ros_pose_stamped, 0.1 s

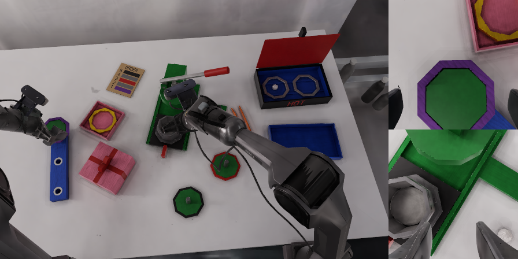R 383 -13 92, 39 11 -91, 31 -95 2, 39. L 406 383 78, 31 -27 -91, -64 -76 0, 95. Camera -3 0 860, 42 -3 -91, -7 -100 0
right_pose: {position: {x: 0.3826, y: -0.0127, z: 0.0919}, orientation: {x: -0.965, y: -0.156, z: -0.207, w: 0.022}}
right_gripper: {position: 0.0385}
left_pose: {position: {x: 0.4055, y: 0.3835, z: 0.0784}, orientation: {x: 0.918, y: -0.335, z: 0.198, w: 0.074}}
left_gripper: {position: 0.0953}

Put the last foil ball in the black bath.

right_pose: {position: {x: 0.3879, y: -0.0503, z: 0.0860}, orientation: {x: -0.965, y: -0.108, z: -0.240, w: 0.020}}
right_gripper: {position: 0.0336}
left_pose: {position: {x: 0.4055, y: 0.3834, z: 0.0784}, orientation: {x: 0.918, y: -0.335, z: 0.198, w: 0.074}}
left_gripper: {position: 0.0964}
